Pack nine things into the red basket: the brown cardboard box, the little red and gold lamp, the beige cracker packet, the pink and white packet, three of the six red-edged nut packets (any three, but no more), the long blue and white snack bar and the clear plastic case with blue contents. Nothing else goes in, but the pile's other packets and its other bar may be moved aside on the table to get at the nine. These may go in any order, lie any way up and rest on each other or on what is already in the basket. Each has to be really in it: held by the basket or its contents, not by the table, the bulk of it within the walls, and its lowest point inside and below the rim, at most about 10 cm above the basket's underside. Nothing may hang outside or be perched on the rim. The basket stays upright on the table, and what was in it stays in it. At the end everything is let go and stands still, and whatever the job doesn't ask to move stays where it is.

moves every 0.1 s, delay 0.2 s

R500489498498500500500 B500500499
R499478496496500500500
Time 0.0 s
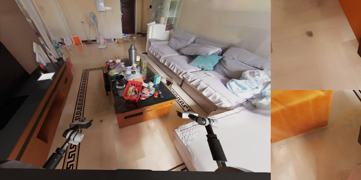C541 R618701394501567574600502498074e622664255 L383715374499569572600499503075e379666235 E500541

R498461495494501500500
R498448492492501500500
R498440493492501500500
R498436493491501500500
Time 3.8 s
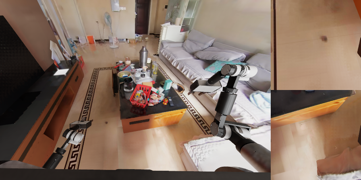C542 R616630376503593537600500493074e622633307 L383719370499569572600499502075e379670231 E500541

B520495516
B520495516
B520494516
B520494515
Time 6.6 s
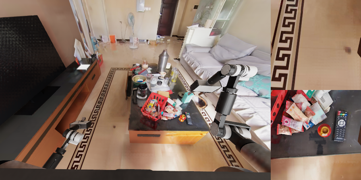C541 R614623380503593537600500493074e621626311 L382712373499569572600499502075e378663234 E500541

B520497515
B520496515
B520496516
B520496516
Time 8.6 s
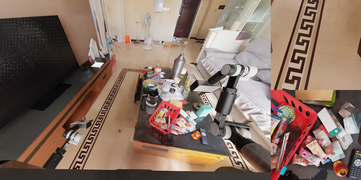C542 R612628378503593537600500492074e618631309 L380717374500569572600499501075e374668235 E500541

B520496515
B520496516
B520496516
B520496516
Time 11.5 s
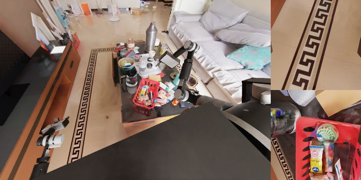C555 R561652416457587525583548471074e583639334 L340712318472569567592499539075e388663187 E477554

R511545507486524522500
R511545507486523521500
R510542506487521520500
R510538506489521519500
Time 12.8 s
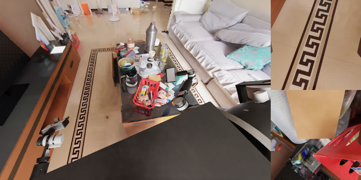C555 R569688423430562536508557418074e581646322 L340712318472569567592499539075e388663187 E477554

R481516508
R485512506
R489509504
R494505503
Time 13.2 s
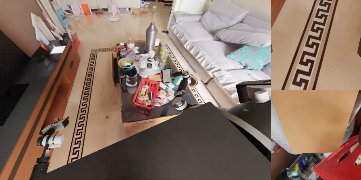C555 R561695427431562537508558419074e579645322 L340712318472569567592499539075e388663187 E477554

hold
hold
hold
R500500501
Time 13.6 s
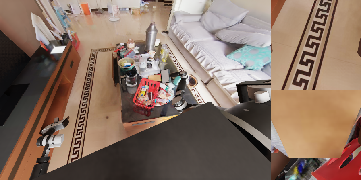C555 R559696428431562537509558419074e579645323 L340712318472569567592499539075e388663187 E477554

R499501502
R499502502
R499503502
R498504503
R498505503
R499504503
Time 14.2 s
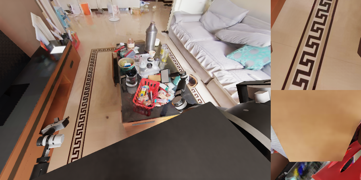C555 R559698429431562537509558419074e579645323 L340712318472569567592499539075e388663187 E477554

R499504503
R499502501501500500493
R500500500501500500493
R500500500500500500486
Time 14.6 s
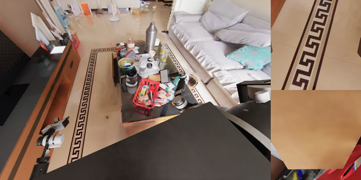C555 R558699430431562537509558419073e580644324 L340712318472569567592499539075e388663187 E477554

R500500500500500500493
R500500500500500500493
R500500500500500500493
hold
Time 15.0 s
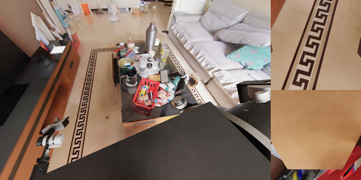C555 R558699430431562537509558419071e579644324 L340712318472569567592499539075e388663187 E477554

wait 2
R504491499
R509482499
R511476500
R512472500
R508466498498495497490
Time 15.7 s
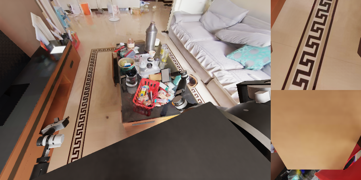C555 R560694429430562537509558419071e580644325 L340712318472569567592499539075e388663187 E477554

R504461497497491494490
R490468483495484489490
R476477465493477485490
R470485459494480488490
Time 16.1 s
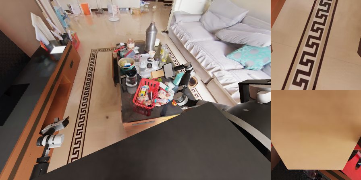C555 R562679426431568525523553418071e581641329 L340712318472569567592499539075e388663187 E477554

R466492455495484490490
R464496452496486491490
R464499452496488492490
R464503451495487492490
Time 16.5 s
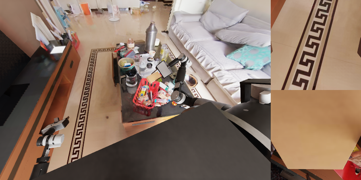C555 R548674407441581499554539425071e575639330 L340712318472569567592499539075e388663187 E477554

R465505451495485491490
R466512452494482489490
R467519454493479487490
R477528467492477486490
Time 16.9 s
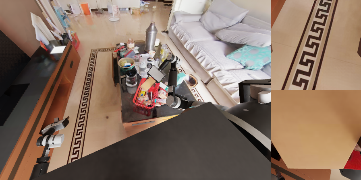C555 R532676385455587480574524437071e566641323 L340712318472569567592499539075e388663187 E477554

R487536480492476486490
R494533491496486491490
R499527499499496497490
R501520499
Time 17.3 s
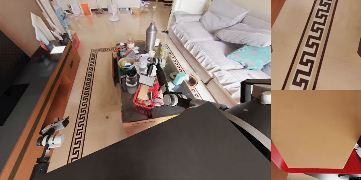C555 R523689373483590460593501464071e561638325 L340712318472569567592499539075e388663187 E477554

R501514499
R500507499
hold
hold
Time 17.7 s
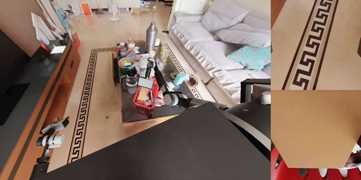C555 R522696373486590459595500468071e562637326 L340711315471569566591499541075e390662185 E477554

hold
R500500500500500500514
hold
hold
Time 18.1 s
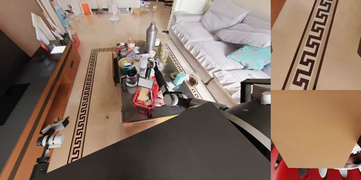C555 R522696373486590459595499468071e562637326 L340711315471569566591499541075e390662185 E477554

hold
hold
hold
R502490505
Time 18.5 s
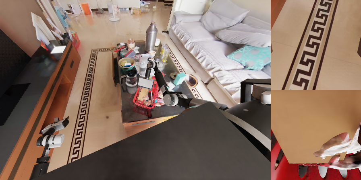C555 R522696373486590459595500468074e562637326 L340711315471569566591499541075e390662185 E477554

R503479510
R504463509504510495500
R506450506508519490500
R515453501511524487500
R526457499512528484500
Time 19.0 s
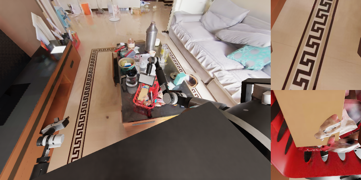C555 R524683376487592463590495457074e561636327 L340711315471569566591499541075e390662185 E477554

R541468496512527484500
R552477495512527484500
R559489494510524486500
R563496494509520489500e534520493
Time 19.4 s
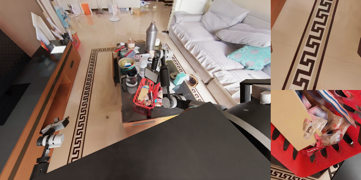C555 R539666375500599484562487423074e561640322 L340711315471569566591499541075e390662185 E477554

R564500493508519490500e537520492
R564502493508518490500
R556504493508520488500
R547506494509522487500
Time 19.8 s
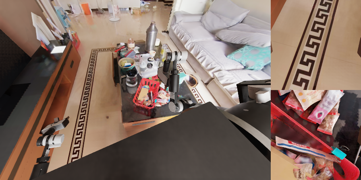C555 R566664372514599495532491406074e573647318 L340711315471569566591499541075e390662185 E477554

R526505497507516490500
R508505498504511494500
R502502499502505497500
hold
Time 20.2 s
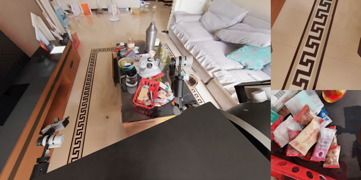C555 R583667369529596500502499400074e580653311 L340712318472569567592499539075e388663187 E477554

hold
hold
R496509497502501504493
R492517494504502508493
R486530488505503514486
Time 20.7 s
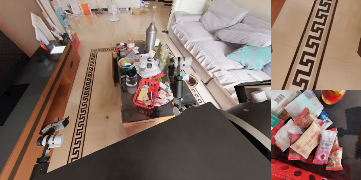C555 R583668368530595501500501400072e579653308 L340712318472569567592499539075e388663187 E477554

R481541485507504519486
R481542483508505518493
R482540482507505517500
R488529486504503513500
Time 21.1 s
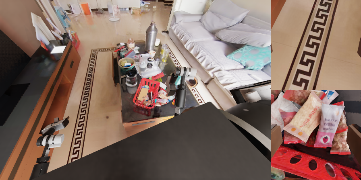C555 R575681366508599511496512401053e577657292 L340711315471569566591499541075e390662185 E477554

R493518489502502508500e514504474
R496508495501501504500e514504489
R501503498
hold
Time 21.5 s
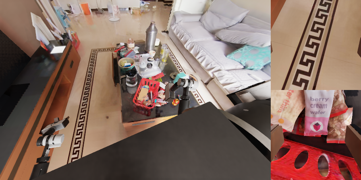C555 R571693360492598518487517402052e577659273 L340712318472569567592499539075e388663187 E477554

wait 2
R494509501502502499495
R489518502504505499495
R487526502503505500500
R488532503503504499500e511502485
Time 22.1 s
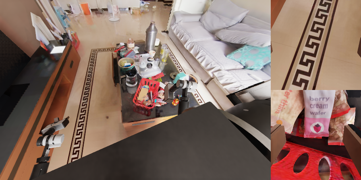C555 R570695361492598520486519403048e577659271 L340712318472569567592499539075e388663187 E477554

R492528503e518504494
R498524504
R499518504
R499513502
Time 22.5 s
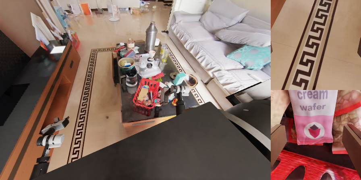C555 R565708363495597525481523405047e580660264 L340712318472569567592499539075e388663187 E477554

R500506501500500500495e509502502
R500501500500500500495e508502502
R501501500500500500489
R500500500500500500489
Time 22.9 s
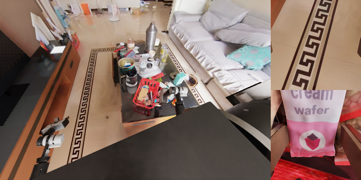C555 R565712364495597525481523405043e582660265 L340712318472569567592499539075e388663187 E477554

R500500500500500500489
R500500500500500500495
R500500500500500500495
R500500500500500500495
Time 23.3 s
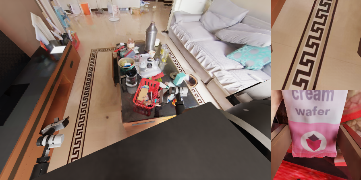C555 R565712364495597525481523405039e583660265 L340712318472569567592499539075e388663187 E477554

R500500500500500500505
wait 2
R503490499
R506480497
R505469499499496500500
R504462500498491501500
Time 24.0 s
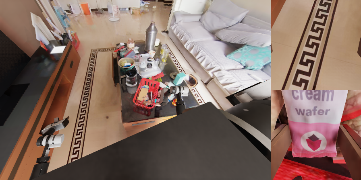C555 R566709363495597524481523404039e583660266 L340712318472569567592499539075e388663187 E477554

R502451502498486501500e512503538
R501442502497481500500
R494440506496478500500
R487441509496476501500
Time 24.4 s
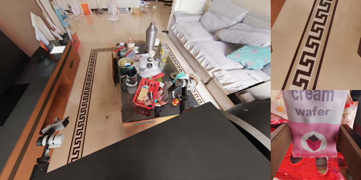C555 R567691361490598518499518402039e586661278 L340712318472569567592499539075e388663187 E477554

R473449515496474502500
R460459517495473501500
R450474518496475501500
R444488519496477501500
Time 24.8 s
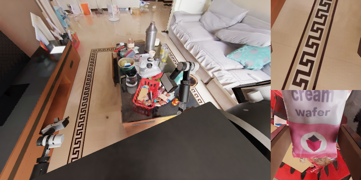C555 R558668365484599504537510407039e585655305 L340712318472569567592499539075e388663187 E477554

R443500517495476501500
R444509517495476501500
R454524513495475501500
R462537510494474501500
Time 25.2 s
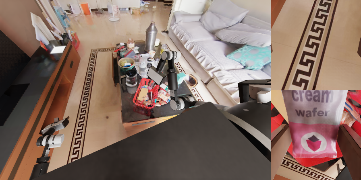C555 R534665373483598490569504427039e574646322 L340712318472569567592499539075e388663187 E477554

R479545505494476500500
R492547502495479500500
R498539500497488500500
R500529499499496500500
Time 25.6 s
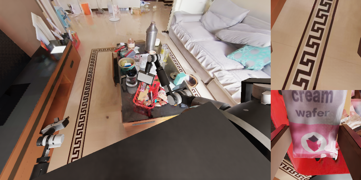C555 R520681378489597476592501460039e570640329 L340711315471569566591499541075e390662185 E477554

R500521499
R500514499
R500507499
hold
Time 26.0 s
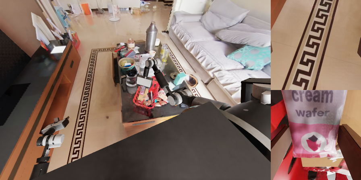C555 R519693378491596474594500467039e571640329 L340711315471569566591499541075e390662185 E477554

hold
hold
R500500500500500500514
R500500500500500500508
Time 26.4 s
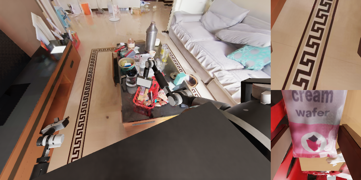C555 R519694377491596474594500467039e571641328 L340711315471569566591499541075e390662185 E477554

hold
hold
hold
hold
